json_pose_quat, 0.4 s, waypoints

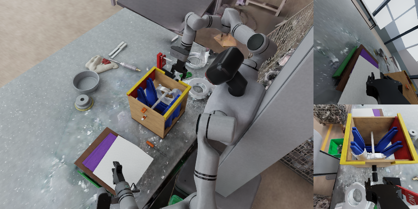R 319 -135 183, 1 26 -97, 100 -5 0, 55. L 284 456 164, 73 -41 -55, 20 -64 74, 30. Camera -27 595 1090, 31 -46 -83, -83 -56 0
{"right": {"position": [0.319, -0.135, 0.183], "rotation": [0.090, -0.717, -0.685, -0.094], "gripper": 0.055}, "left": {"position": [0.284, 0.456, 0.164], "rotation": [0.341, 0.844, 0.252, 0.328], "gripper": 0.030}}

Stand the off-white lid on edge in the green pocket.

{"right": {"position": [0.320, -0.135, 0.183]}, "left": {"position": [0.182, 0.447, 0.154], "rotation": [0.424, 0.703, 0.370, 0.434], "gripper": 0.029}}
